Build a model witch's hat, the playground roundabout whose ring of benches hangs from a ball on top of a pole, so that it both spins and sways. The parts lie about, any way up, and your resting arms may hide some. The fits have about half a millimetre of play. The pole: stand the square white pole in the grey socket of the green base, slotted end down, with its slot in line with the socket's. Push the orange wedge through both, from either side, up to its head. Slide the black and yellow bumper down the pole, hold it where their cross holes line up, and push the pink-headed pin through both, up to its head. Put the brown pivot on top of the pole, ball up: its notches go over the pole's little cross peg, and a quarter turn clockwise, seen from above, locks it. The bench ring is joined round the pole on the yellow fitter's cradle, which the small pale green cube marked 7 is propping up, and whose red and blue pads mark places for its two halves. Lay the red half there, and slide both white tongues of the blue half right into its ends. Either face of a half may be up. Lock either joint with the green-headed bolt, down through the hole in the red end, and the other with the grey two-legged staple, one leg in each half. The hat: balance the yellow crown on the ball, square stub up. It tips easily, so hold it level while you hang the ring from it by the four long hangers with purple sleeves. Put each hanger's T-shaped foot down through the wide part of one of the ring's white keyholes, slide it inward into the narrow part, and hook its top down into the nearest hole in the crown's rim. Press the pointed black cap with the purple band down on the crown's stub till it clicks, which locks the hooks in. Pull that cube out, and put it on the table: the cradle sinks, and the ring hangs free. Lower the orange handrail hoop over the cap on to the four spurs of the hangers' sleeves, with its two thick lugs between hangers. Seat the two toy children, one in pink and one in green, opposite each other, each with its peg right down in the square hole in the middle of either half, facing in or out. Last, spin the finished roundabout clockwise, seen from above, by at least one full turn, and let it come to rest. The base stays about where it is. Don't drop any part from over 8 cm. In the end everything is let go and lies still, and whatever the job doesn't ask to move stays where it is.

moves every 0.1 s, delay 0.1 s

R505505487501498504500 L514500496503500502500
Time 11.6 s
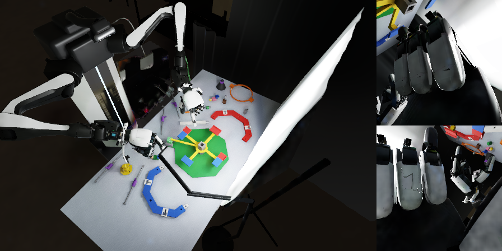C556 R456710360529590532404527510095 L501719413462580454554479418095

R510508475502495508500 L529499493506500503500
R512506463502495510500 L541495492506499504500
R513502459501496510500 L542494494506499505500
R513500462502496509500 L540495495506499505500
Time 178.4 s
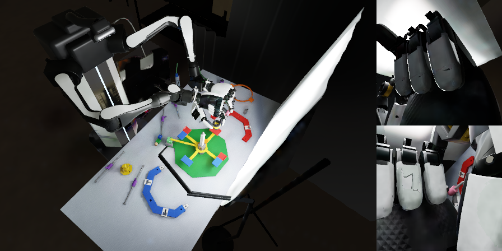C556 R532679376528565429405510472031 L551704411514556419564432464015

R520480489500489495490
R518485489501488497490
R521489491502483498490
R518497492501481499490
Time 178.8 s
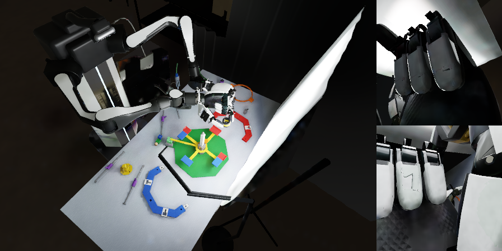C556 R541672374545563437413516453031 L551704411514556418564433464015

R513505491500481500490
R506508492498481502490
R502507492496481501490
R495501490497481500490
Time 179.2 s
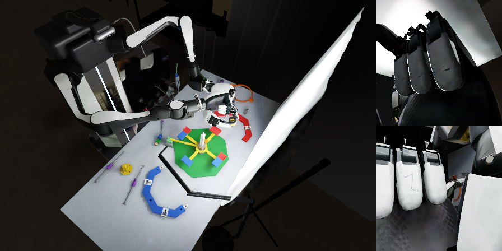C556 R546671374562562452430516431031 L551704411513556418564433464015

R491496488500481500490
R485497485499481500490
R481499484499481499490
R476508487498481501490
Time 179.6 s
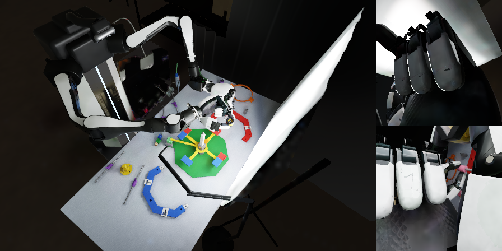C556 R542671373573562470452515413031 L551704411513556418564433464015

R473517490497481502490
R472523496496482502490
R471529500495483503490
R479523500496489503490
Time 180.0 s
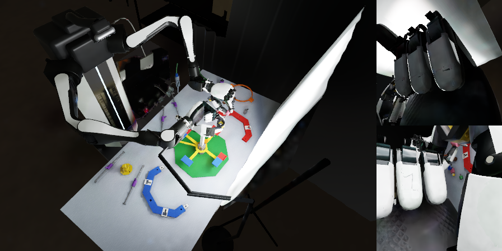C556 R532675373578561488477511403031 L551704411513556418564433464015

R480523503497490503490
R478526505496488502490
R477526507496487502490
R478530505497489503490
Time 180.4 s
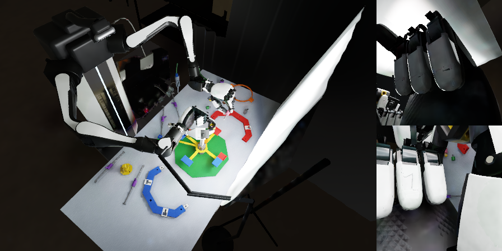C556 R524683376578562498493505400031 L551704411513556418564433464015

R478533505497490503490
R485525503498493503490
R493514500499497502490
R499505499
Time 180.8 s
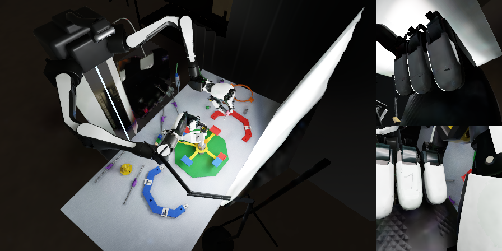C556 R517693377576565505505501400031 L551704411513556418564433464015

L505502492504502502490
L510505485508504505490
L514506481512506506490
L516506481514507507490
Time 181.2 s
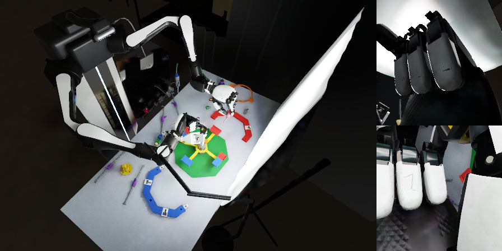C556 R517694377576565504505501400031 L552705407507563423565439456015

L514507483516508507490
L512509484516509506490
L507508484515509507490
L503507485515508508490
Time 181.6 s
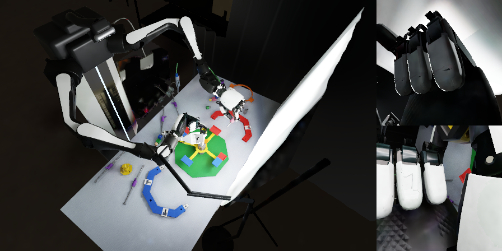C556 R517693377576565504505501400031 L557708401493579438563455436015

L498502485515508509490
L494498486515509509490
L492492487515509509490
L492488489516508508490
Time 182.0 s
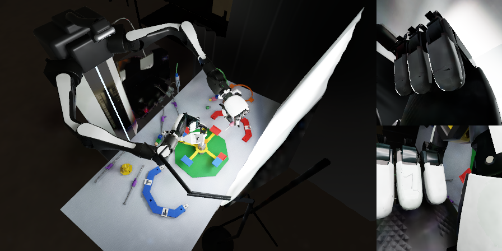C556 R517693377576565504505501400031 L555709396478588459558478422015

L489487489516508506490
L485486488516509506490
L476489484516510507490
L470490481515510507490
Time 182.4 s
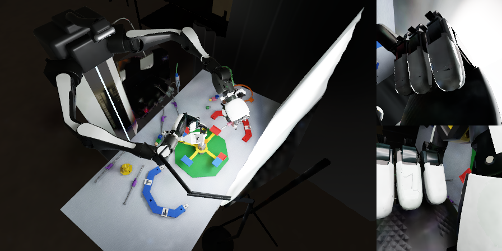C556 R517693377576565504505501400031 L551704394467593483550501413015

L467493481513510506490
L469494482510509505490
L475496486508507504490
L481497490506505503490
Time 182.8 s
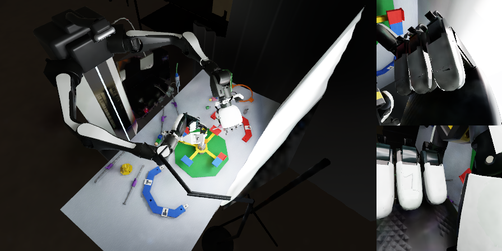C556 R517693377576565504505501400031 L540702389460591503538520410015

L485497492505503502490
L488498494504503502490
L489498494503503502490
L491498495502502502490
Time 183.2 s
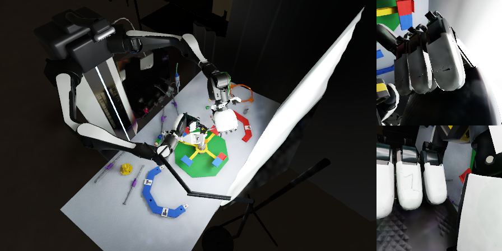C556 R517693377576565504505501400031 L535701387457590511534527410015

L492498495502502501490
L492498496502502501490
L491498496502502501490
L493498496
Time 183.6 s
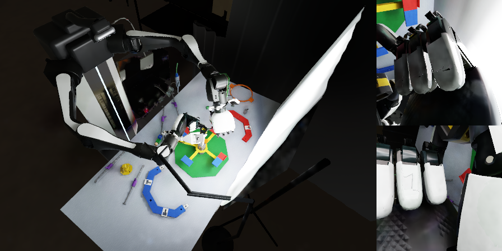C556 R517693377576565504505501400031 L532701386456589515531531410015

L496499497
hold
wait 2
R499502501
R499504502501499499490
